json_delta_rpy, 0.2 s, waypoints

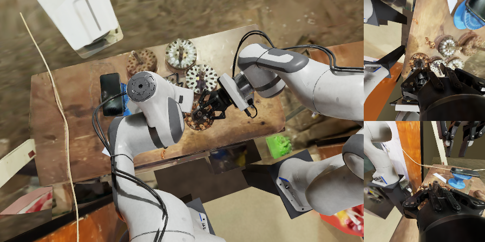R 379 44 192, -15 93 -34, 99 16 0, 23. L 430 112 279, 2 -21 -98, 98 20 -2, 39. Camera 241 167 1133, 15 -6 -99, -39 -92 0

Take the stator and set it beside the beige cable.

{"right": {"position": {"x": 6.0, "y": 6.5, "z": 31.0}, "rotation": {"roll": 3.4, "pitch": 0.6, "yaw": 0.0}, "grip": 0.00}, "left": {"position": {"x": -42.3, "y": -40.3, "z": 9.1}, "rotation": {"roll": -3.3, "pitch": -1.6, "yaw": -1.9}}}
